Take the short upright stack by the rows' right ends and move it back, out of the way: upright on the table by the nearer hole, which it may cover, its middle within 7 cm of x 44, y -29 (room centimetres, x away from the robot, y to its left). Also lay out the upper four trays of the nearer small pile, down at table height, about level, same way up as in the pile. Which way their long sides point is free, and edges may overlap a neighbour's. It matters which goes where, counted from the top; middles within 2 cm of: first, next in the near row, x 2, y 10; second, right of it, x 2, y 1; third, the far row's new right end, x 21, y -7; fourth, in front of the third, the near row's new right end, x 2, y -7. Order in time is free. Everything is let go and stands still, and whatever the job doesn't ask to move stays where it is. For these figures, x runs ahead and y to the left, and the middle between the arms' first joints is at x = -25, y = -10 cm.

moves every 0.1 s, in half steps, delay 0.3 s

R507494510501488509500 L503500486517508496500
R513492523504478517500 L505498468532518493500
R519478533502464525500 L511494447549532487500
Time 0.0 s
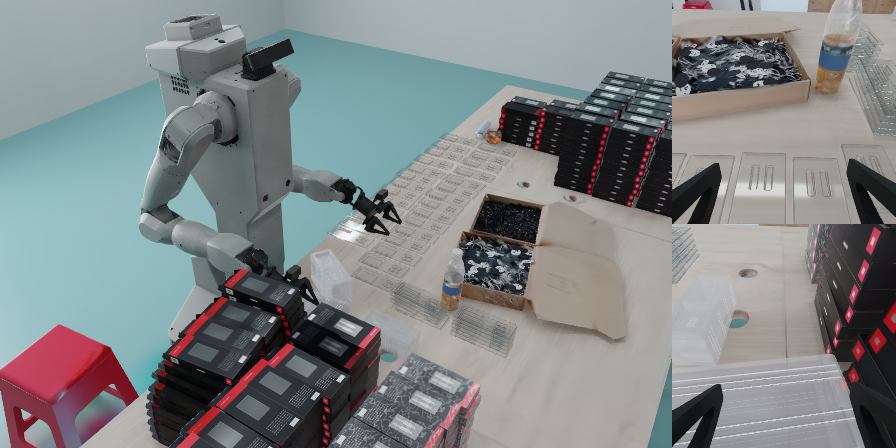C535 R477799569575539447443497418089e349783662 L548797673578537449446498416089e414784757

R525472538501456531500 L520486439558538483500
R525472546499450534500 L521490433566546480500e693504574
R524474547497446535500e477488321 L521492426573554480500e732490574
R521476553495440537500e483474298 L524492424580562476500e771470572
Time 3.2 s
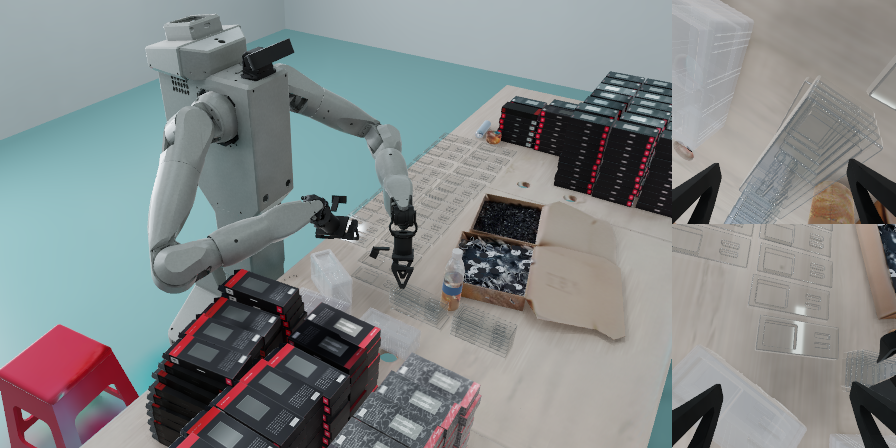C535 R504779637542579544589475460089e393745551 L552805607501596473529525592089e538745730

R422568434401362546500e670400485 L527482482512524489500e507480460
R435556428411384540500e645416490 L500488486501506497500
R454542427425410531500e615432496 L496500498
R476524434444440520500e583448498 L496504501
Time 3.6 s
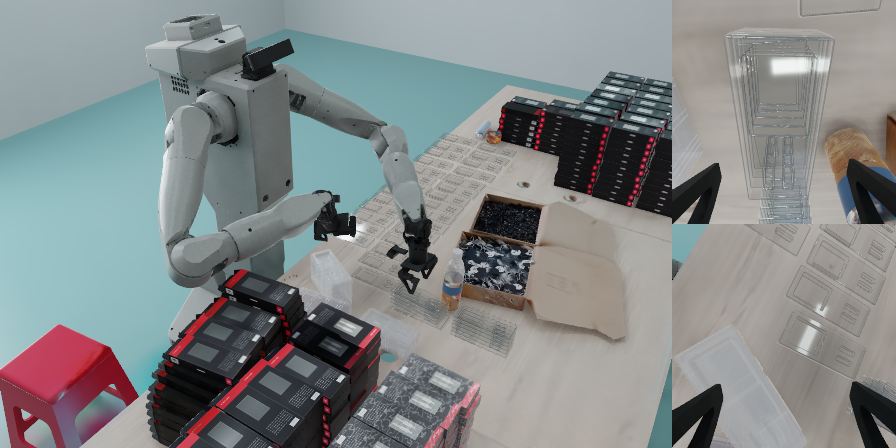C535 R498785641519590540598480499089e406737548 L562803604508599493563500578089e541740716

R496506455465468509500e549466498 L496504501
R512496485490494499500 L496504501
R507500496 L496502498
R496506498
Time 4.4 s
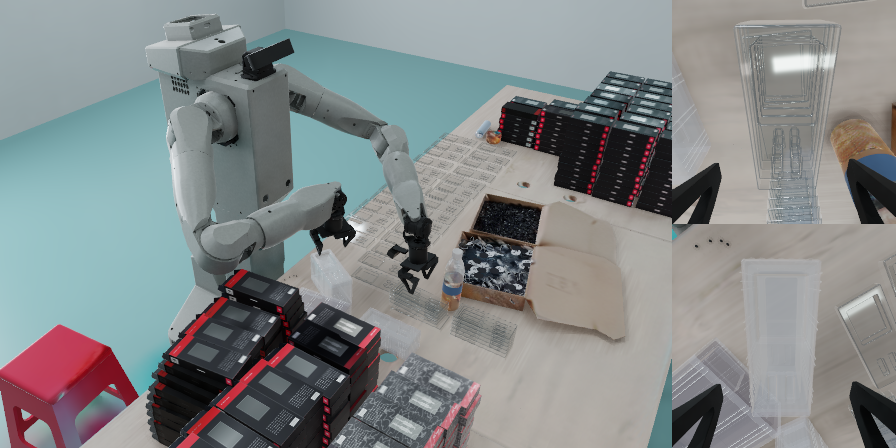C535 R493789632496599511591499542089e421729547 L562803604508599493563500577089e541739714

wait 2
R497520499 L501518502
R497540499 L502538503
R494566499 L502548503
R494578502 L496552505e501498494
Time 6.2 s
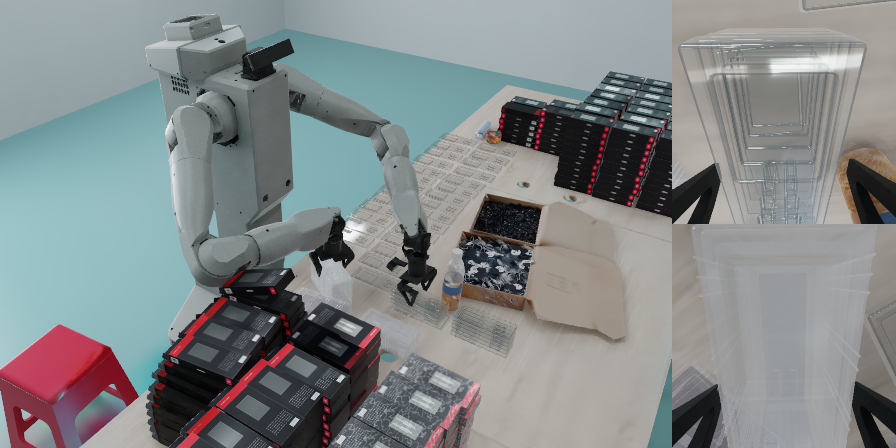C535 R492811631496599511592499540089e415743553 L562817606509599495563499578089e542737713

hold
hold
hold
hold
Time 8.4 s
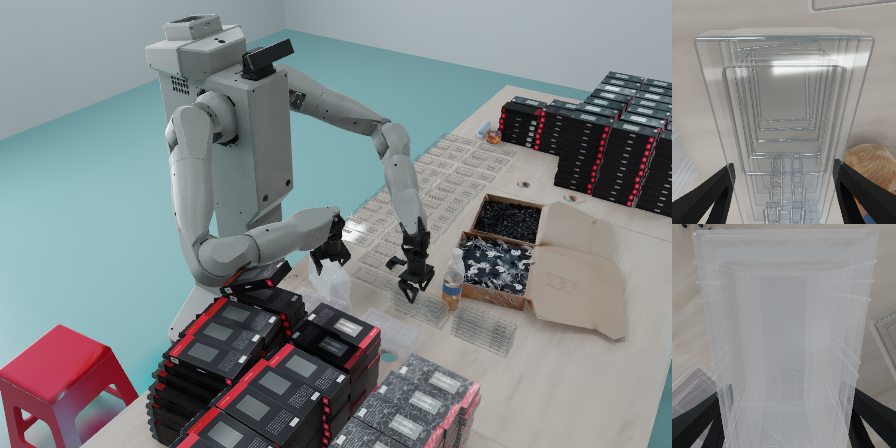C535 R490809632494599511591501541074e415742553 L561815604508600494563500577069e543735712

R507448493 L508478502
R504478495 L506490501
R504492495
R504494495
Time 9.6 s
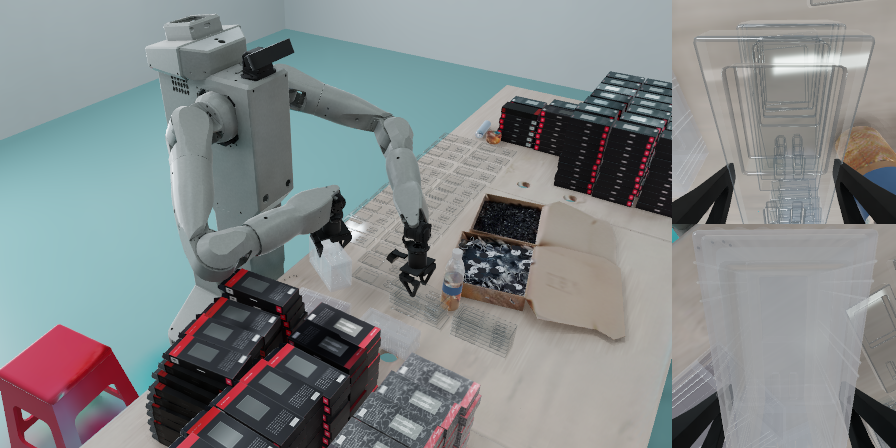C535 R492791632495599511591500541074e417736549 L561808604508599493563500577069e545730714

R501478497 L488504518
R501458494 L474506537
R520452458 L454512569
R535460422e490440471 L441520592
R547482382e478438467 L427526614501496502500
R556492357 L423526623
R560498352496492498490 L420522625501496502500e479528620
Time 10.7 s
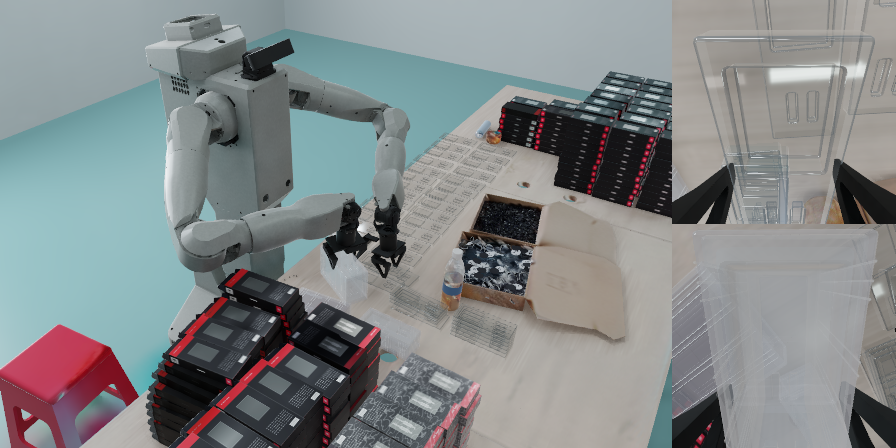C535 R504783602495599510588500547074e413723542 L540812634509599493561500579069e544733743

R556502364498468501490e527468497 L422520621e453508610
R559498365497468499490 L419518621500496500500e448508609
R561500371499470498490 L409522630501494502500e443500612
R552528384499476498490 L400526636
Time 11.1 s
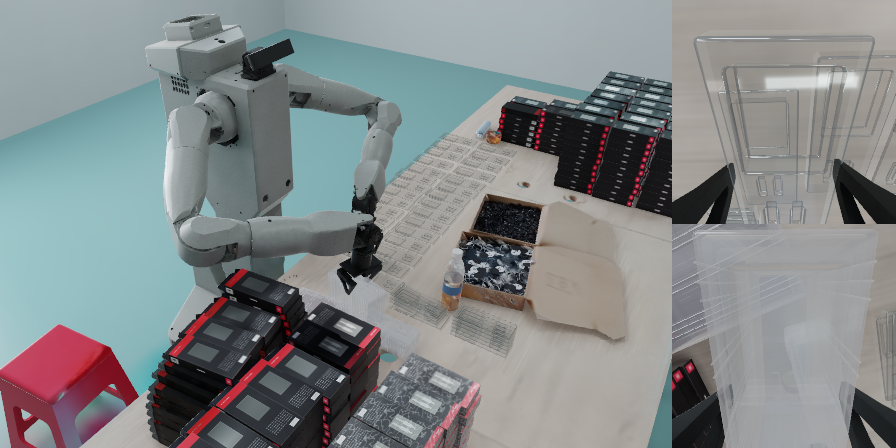C535 R513784576492599509575500566074e414718541 L523816657509599494558500582069e538735764

R547554397500482500490 L408530633
R523590444499492503490e544500516 L442542589
R512608475 L467552551e462516537
R511588498 L491548518e471528514
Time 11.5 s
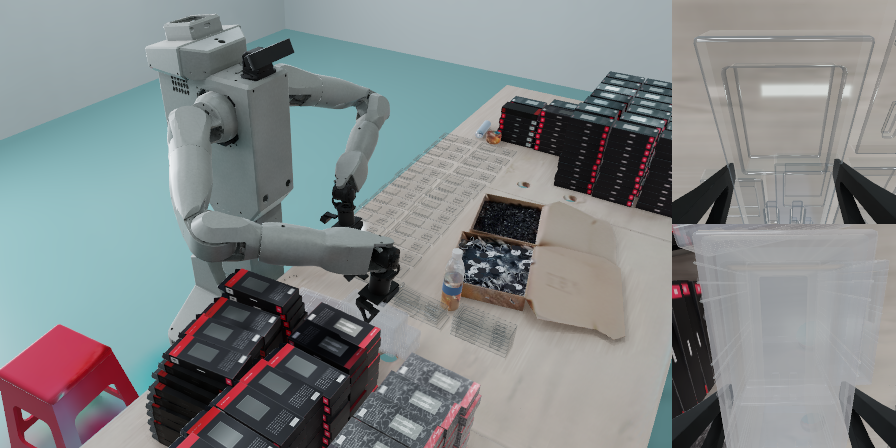C535 R525789549492599507560499580074e422716543 L504821684509599494556500583069e528735784

R498574511 L492542503e479528504
R494552506 L486534507
R497536499 L492522503
R499520496 L499512498
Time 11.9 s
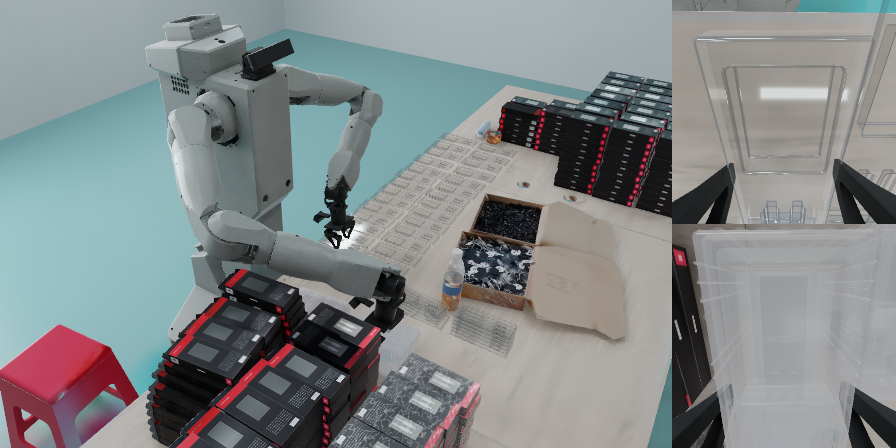C535 R527806547491599507558500581074e428718546 L501829691510599494555499584069e522735791

R499516496 L499506498
R499510498
R498508501
R497506502
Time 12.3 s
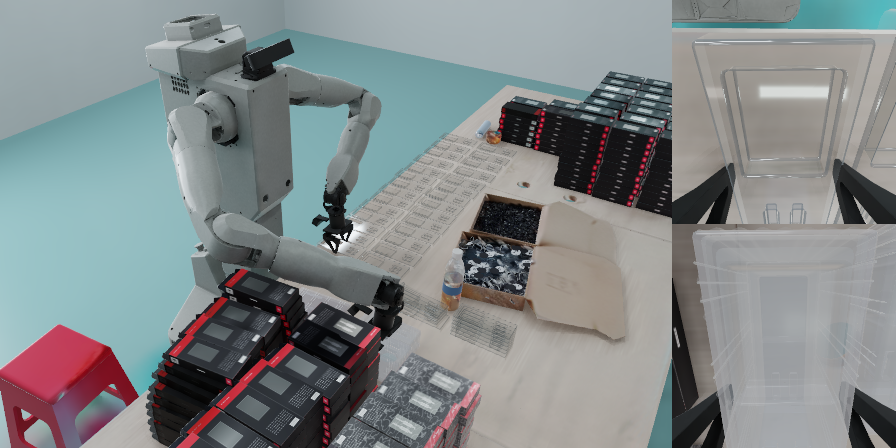C535 R527810546491599507558500581074e429720547 L500831691509599495555499584069e521737791

R497508502
R496508501
R497506499
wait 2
R500502500500500500517 L500500500500500500510
R500500500500500500517 L500500500500500500510
R500500500500500500515 L501486502500500500506
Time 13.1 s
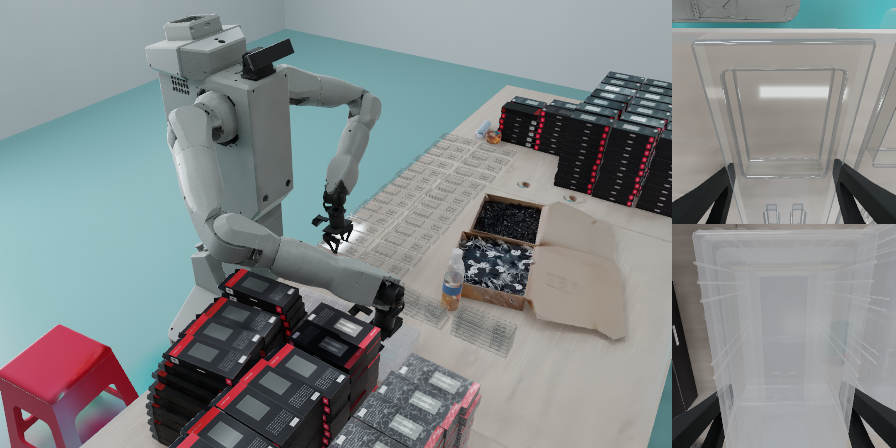C535 R527811546491599507558500582074e430720547 L500831691509599495555499583069e521737791

L503472505
R498484501 L511446488502500499512
R500466500 L523424470499500498512
R500434500 L557434424495500496507
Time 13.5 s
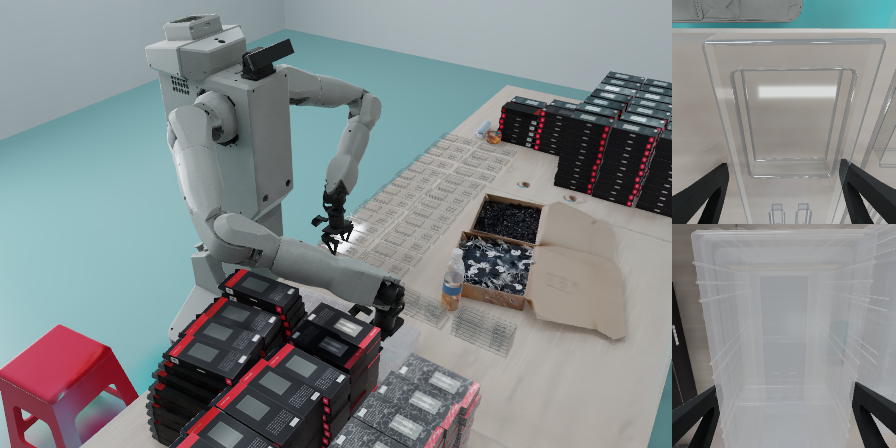C535 R527811546491599507558500582089e430720547 L499831690508599494556500583078e522737791

R503406493 L580456396496502498500e529530435
R506410491e478478486 L587472382498504497500e530544415
R507428488e482492491 L578476376496506498500
R497472499 L571478383498506501500
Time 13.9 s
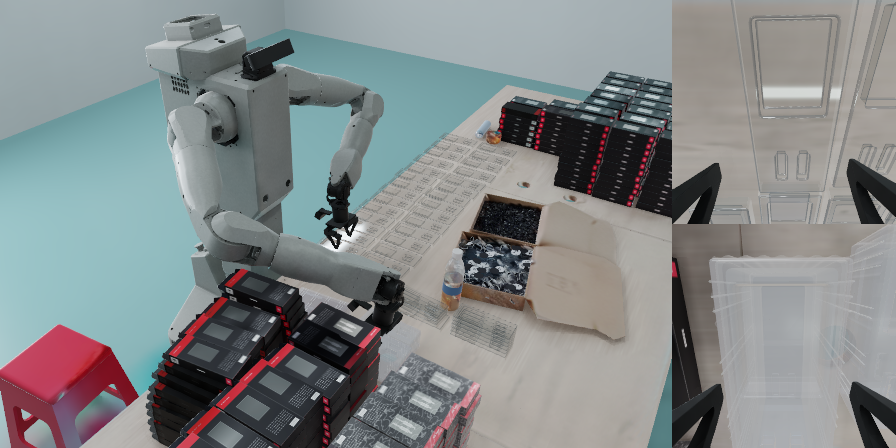C535 R526805548489599507557500582089e429718546 L505821684508600496555499583089e524736787

R485508503 L583472380497504499500
R491508501 L591466377497504495500
L588468379497506495500
L581470379499506498500e520518393
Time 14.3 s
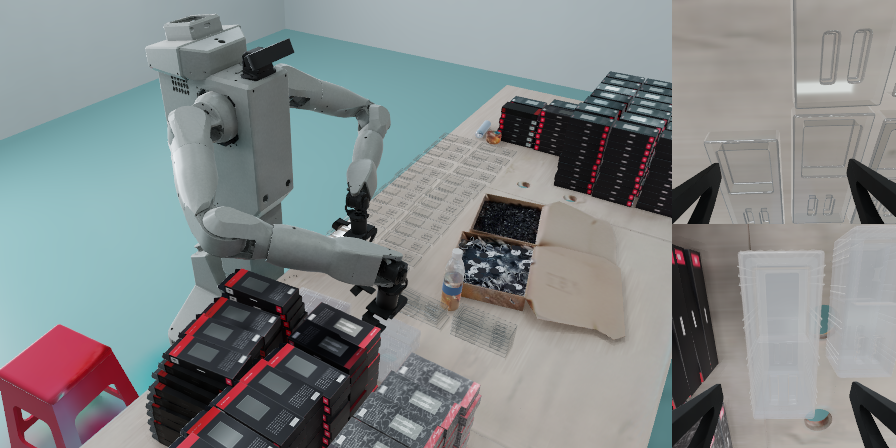C535 R527792546491599506558500581089e426714544 L523817659507600495558500581089e531744768

L582470378497504499500e516514391
L580472378497504499500
L579472380
L577468381498504497500
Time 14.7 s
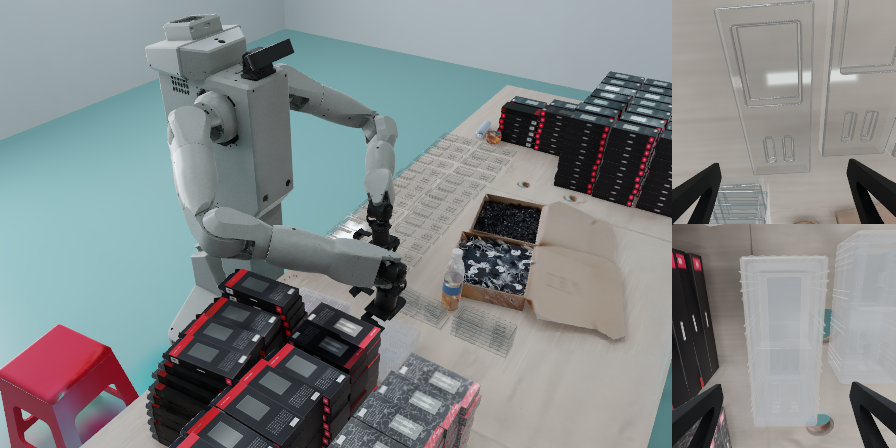C535 R527792546491599506558500582089e426714544 L538814640508600495561499579089e535746750

L577466384
L561476404
L550486426e514466423
L524500457e515466457
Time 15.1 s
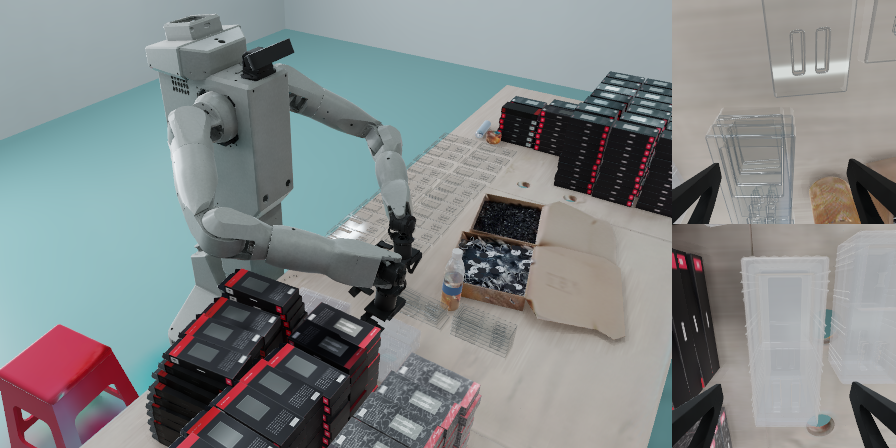C535 R527792546491599506558500581089e426714544 L555811616507600495563499578089e538745727

L517506482
L516494494
L509494499
L503492498
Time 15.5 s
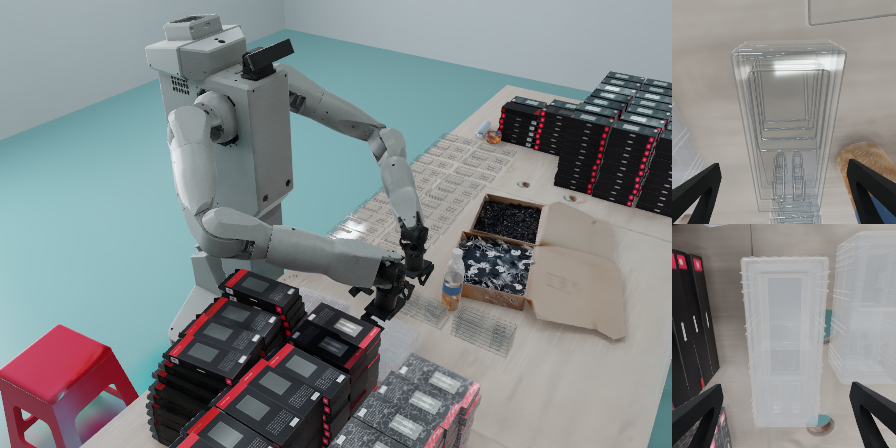C535 R527792546491599506558500581089e426714544 L560811605507600494564500577089e539742715

L503492498
L503492498
L503492498
L502494499
L502496499
L499498498
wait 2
L502514496
L505528489
L507530493
L498530497e506488487
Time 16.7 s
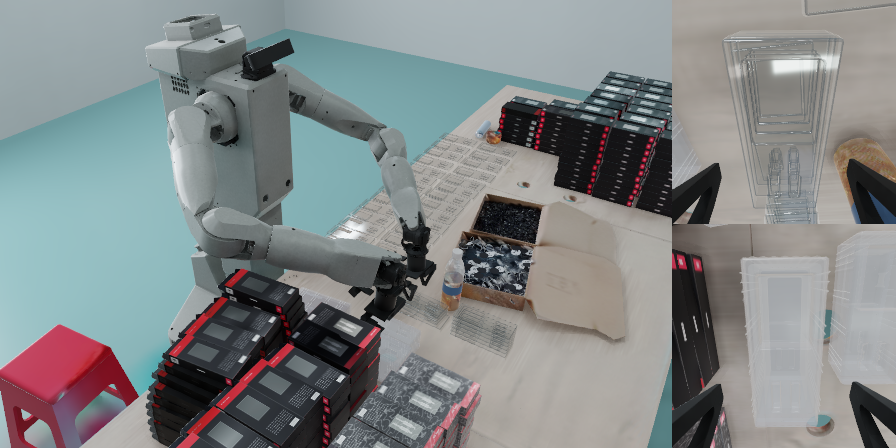C535 R527792546491599506558500581089e426714544 L561812605508599494563500577089e540742715

L492526498e509482492
L502514499
L512496492
L508498494
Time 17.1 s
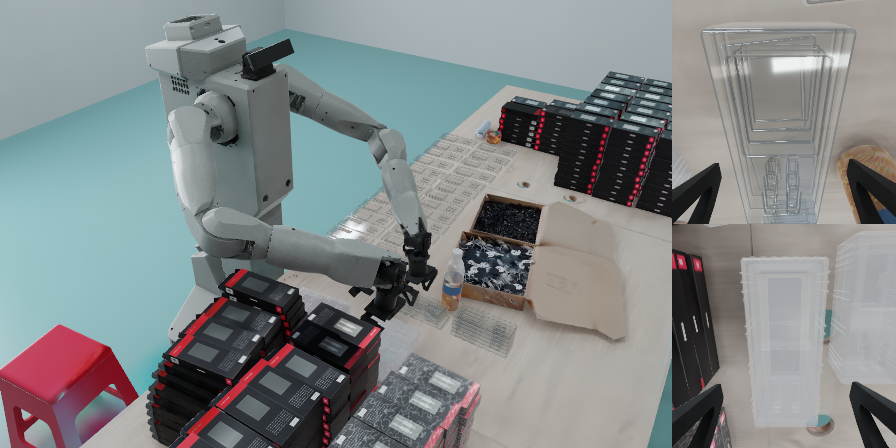C535 R527792546491599506558500581089e426714544 L562818605508600494563500577089e539742713

Le508484494
Le509484496
L505494497
L507492496
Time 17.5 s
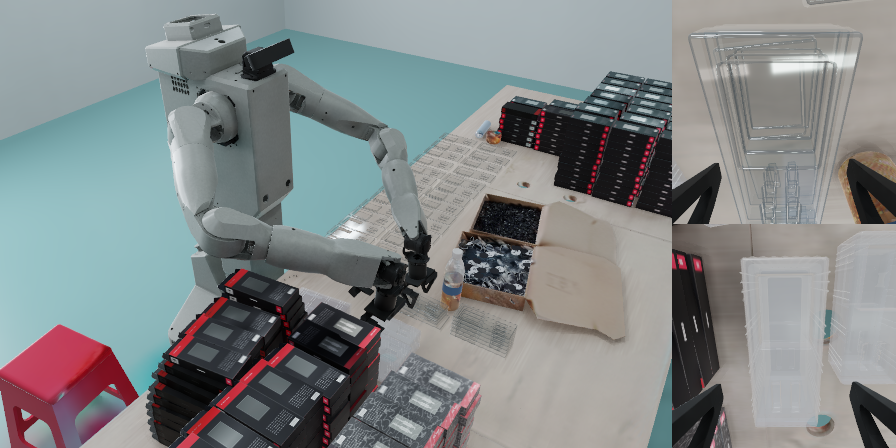C535 R527792546491599506558500581089e426714544 L562820605508599494563499578089e540740713

L505494497
hold
hold
hold
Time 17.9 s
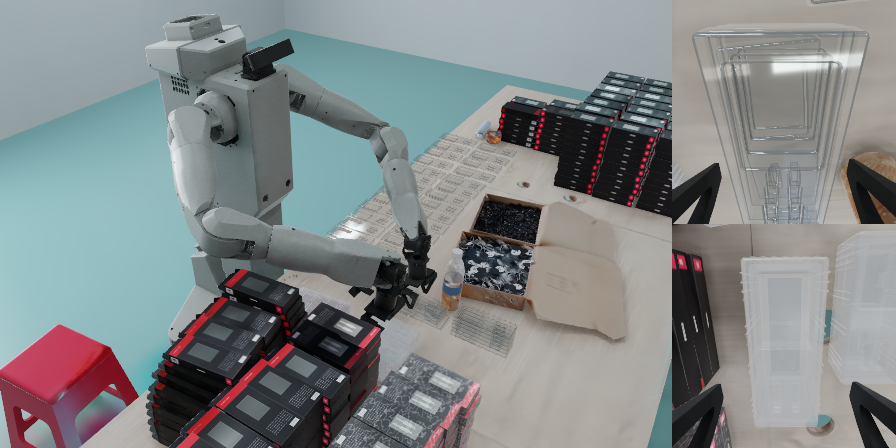C535 R527792546491599506558500581089e426714544 L562819605508599494563500578089e541739712

hold
L498504501
L498506501
L498504501500500500481
L500504500500500500481e503492498
L500502500500500500491e503492498
hold
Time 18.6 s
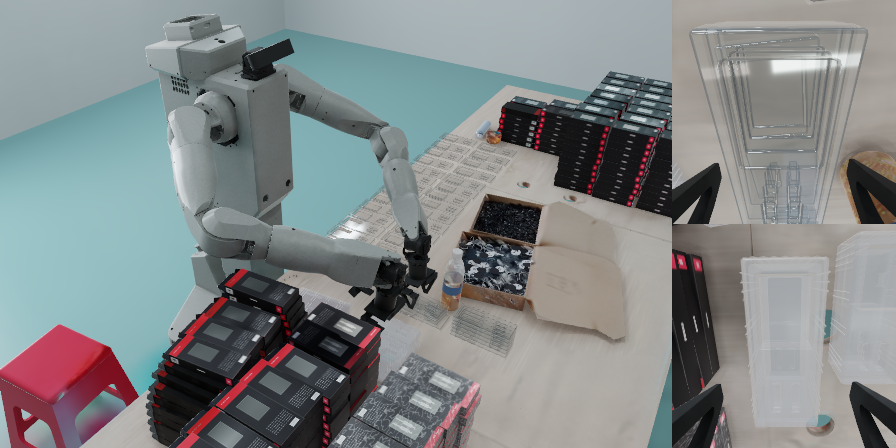C535 R527792546491599506558500581089e426714544 L563819605508599494563499578080e541738712

hold
hold
L498488501
L498476501
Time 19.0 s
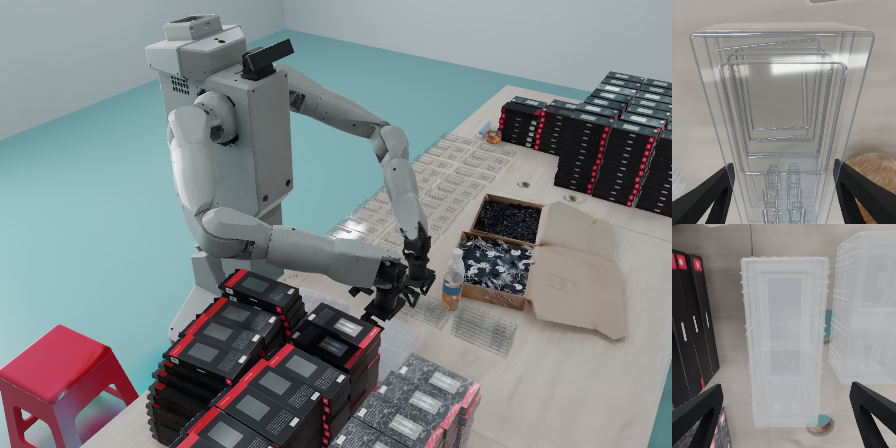C535 R527792546491599506558500581089e426714544 L563820605508599494563500578070e541738712

L500462500
L502452496e519464504
L509468499e517470503
L512480499
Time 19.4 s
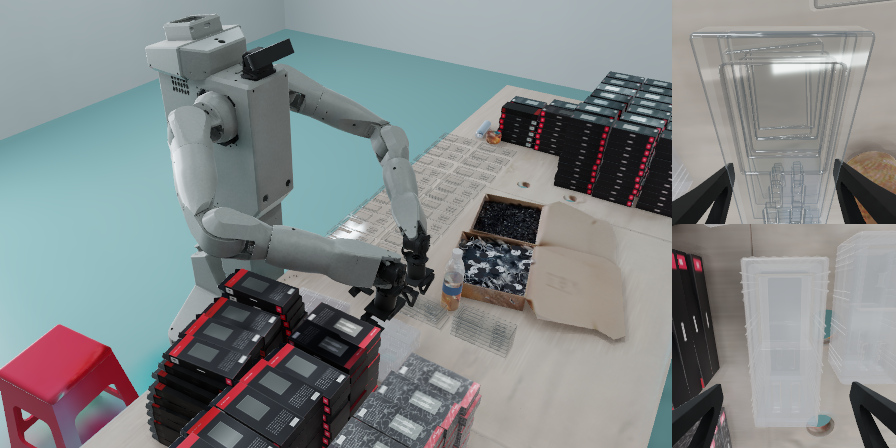C535 R527792546491599506558500581089e426714544 L560817604507600494564500577070e542736712

L506494501
L501504504
L499506506
L498504504
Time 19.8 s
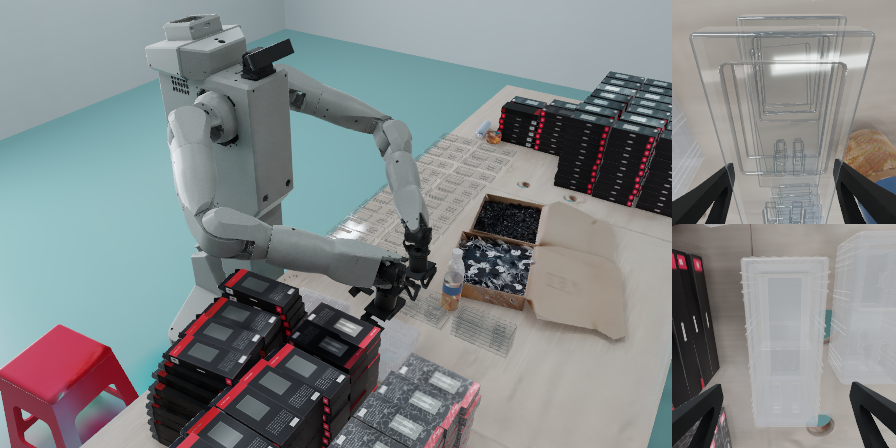C535 R527792546491599506558500581089e426714544 L562811603508599493563500577070e544732712

L499504503
hold
hold
hold
L486502514
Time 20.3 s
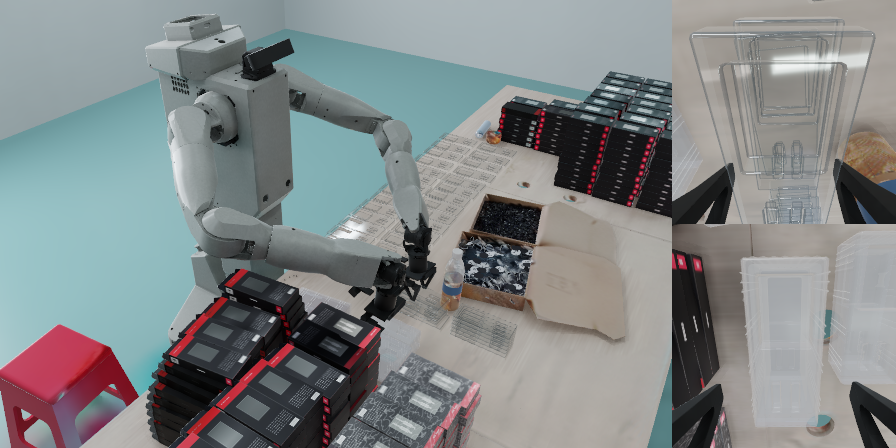C535 R527792546491599506558500581089e426714544 L562811603508599493563500577070e544733713

L471504529
L444508554
L429512571501498502500
L412516587
L406518596501496502500
L401516600501496502500e482532596
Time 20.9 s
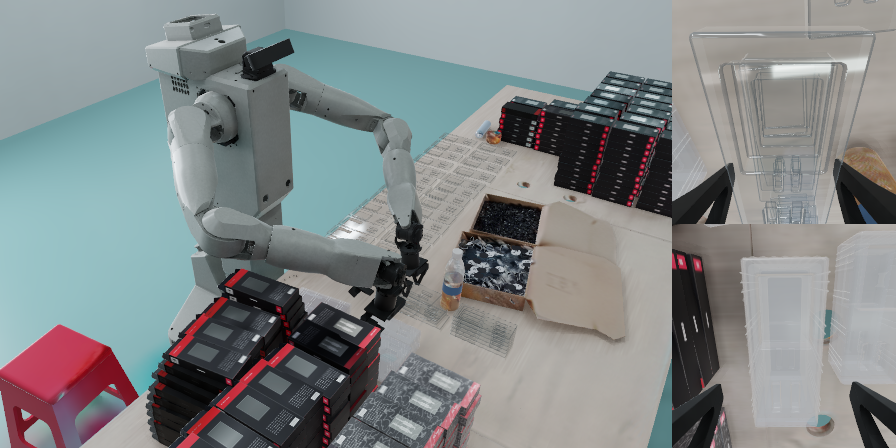C535 R527792546491599506558500581089e426714544 L553812611509599493563500578070e544734722

L399516598501496502500e475534593
L395518599499494503500
L395516599
L399514598501496502500
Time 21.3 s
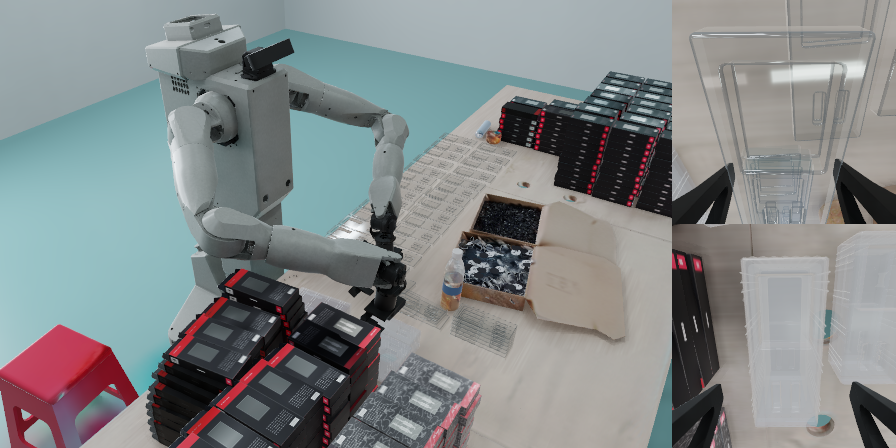C535 R527792546491599506558500581089e426714544 L534815630509599493560500580070e543738738

L403512596500494500500e463528582
L400512595e456530582
L390516602501496502500e452530583
L388522603503496505500
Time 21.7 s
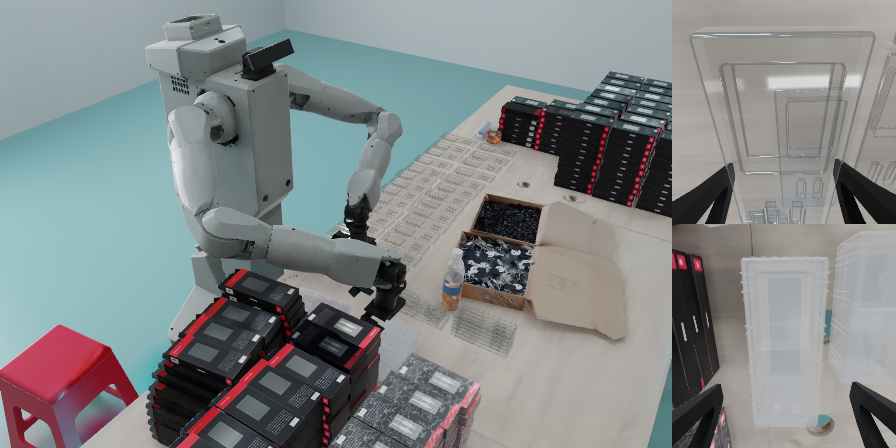C535 R527792546491599506558500581089e426714544 L516817646509599494558500581070e538741752

L399526594
L437538561
L466548532e460530534
L492542510e464530519
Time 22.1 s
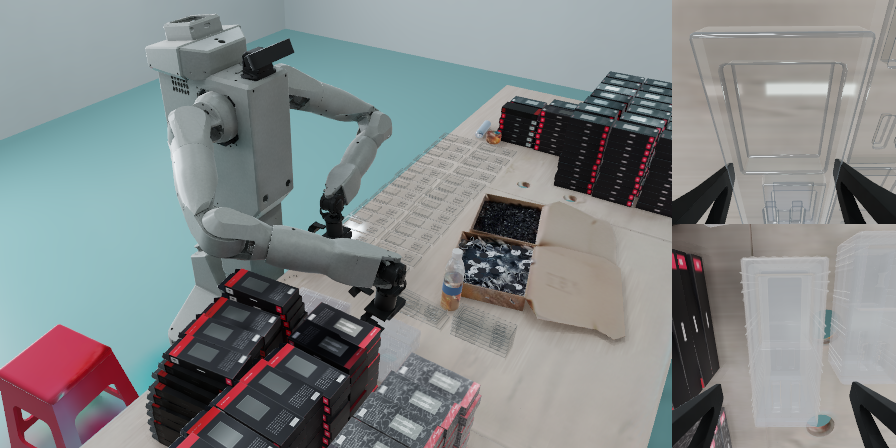C535 R527792546491599506558500581089e426714544 L493822667509600495556500583070e529747767

L495538503
L487530506
L496516498
L501506494
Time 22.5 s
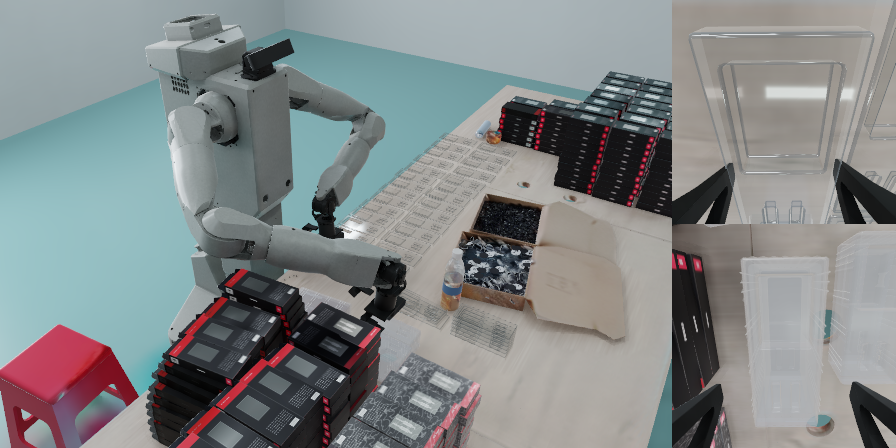C535 R527792546491599506558500581089e426714544 L490829672509599495555499584070e524750773

L504504495e492508503
L504502495e492506503
L502504499
hold
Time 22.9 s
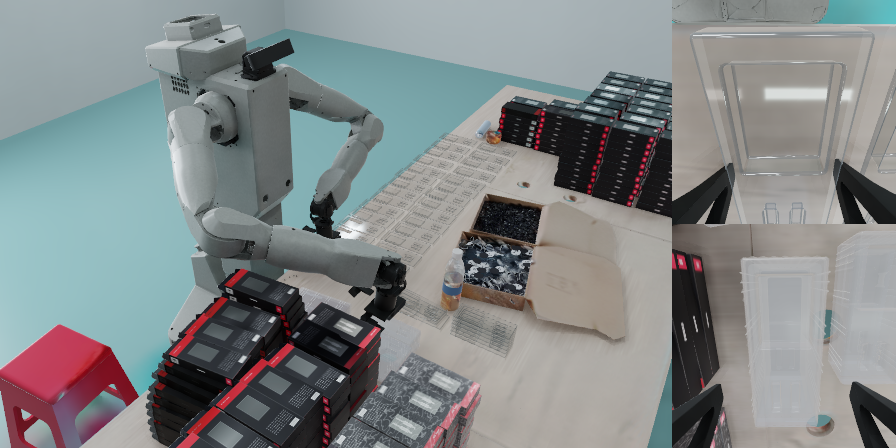C535 R527792546491599506558500581089e426714544 L489831672508600495555499583070e523751773

hold
L500500500500500500509
L499500498500500500509
L500484500500500500506
L500470500
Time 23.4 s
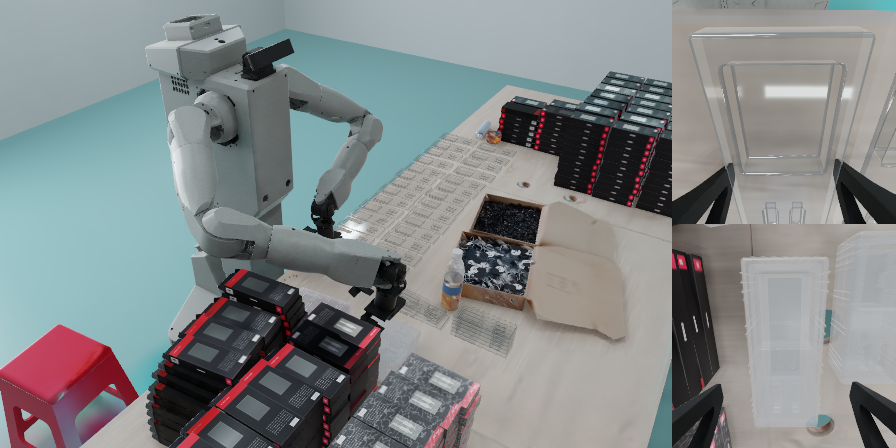C535 R527792546491599506558500581089e426714544 L490831672509599495555499584073e522752773

L518444483498500501512
L534424465497500499511
L583438430497502495506
L606462406497504495500
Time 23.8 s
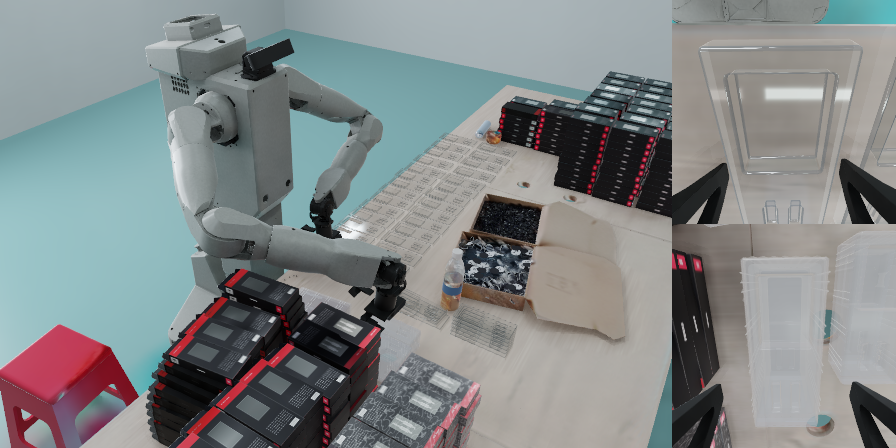C535 R527792546491599506558500581089e426714544 L488829672507600496555500583081e523751773

L616478396e528504431
L611476393496504498500e525506426
L606478396497506499500
L608480399
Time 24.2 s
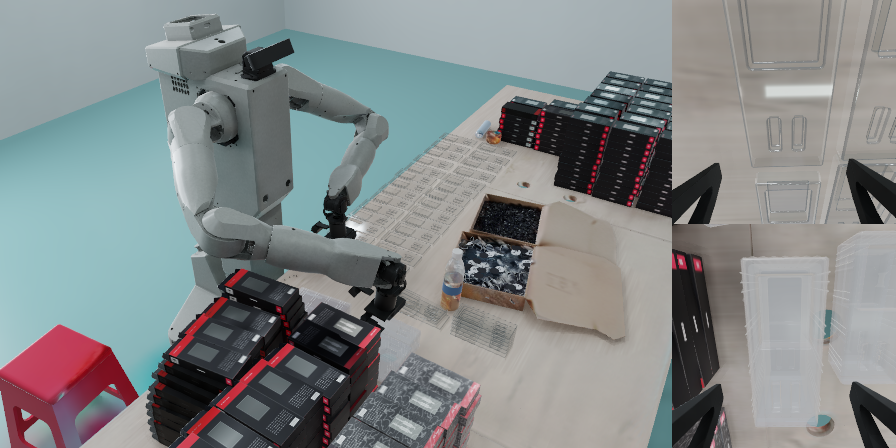C535 R527792546491599506558500581089e426714544 L503820660508600496557499582089e528749766

L612474394496504498500
L612470390496506498500
L609472394
L609472394499504498500
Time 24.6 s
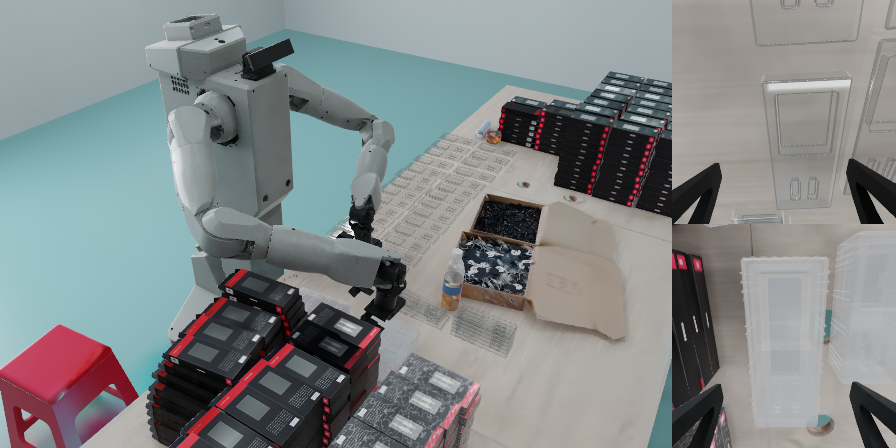C535 R527792546491599506558500581089e426714544 L527817639507600495560499580089e534749748

L605472394
L604470397496502498500
L585480415
L566490432
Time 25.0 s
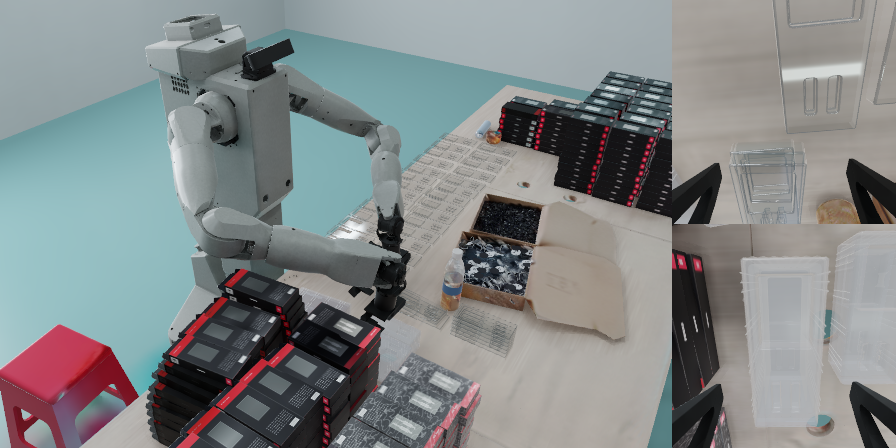C535 R527792546491599506558500581089e426714544 L548814620507600496563499578089e537747730

L537502458
L516512480e511476476
L502508492e513478491
L508494497
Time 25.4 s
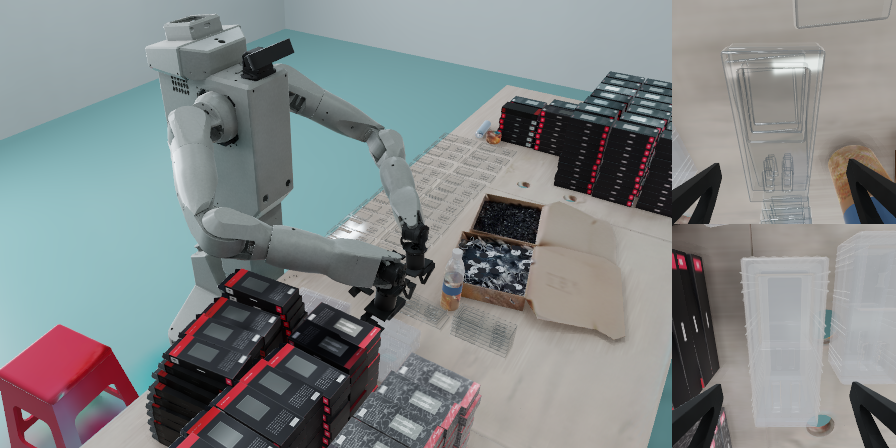C535 R527792546491599506558500581089e426714544 L562813607508599494563500578089e539744717

L517478493
L513484494
L508490497
L505492497
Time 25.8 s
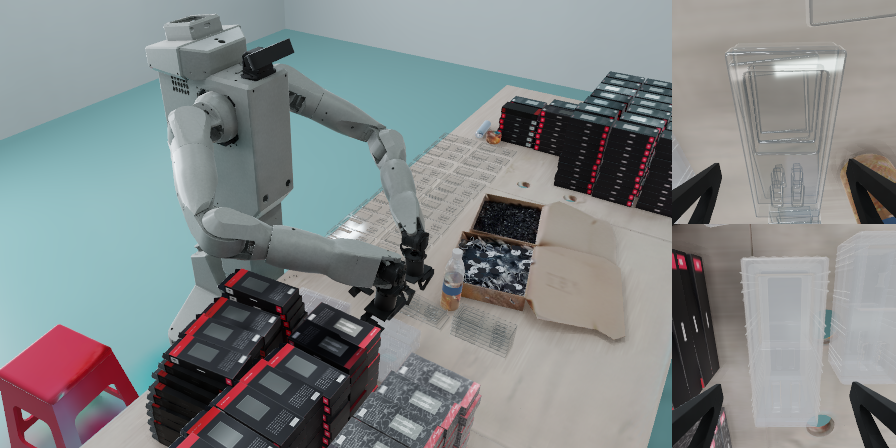C535 R527792546491599506558500581089e426714544 L560816606506600494564501577089e539742715

L506494498
L503494498
L502496499
hold
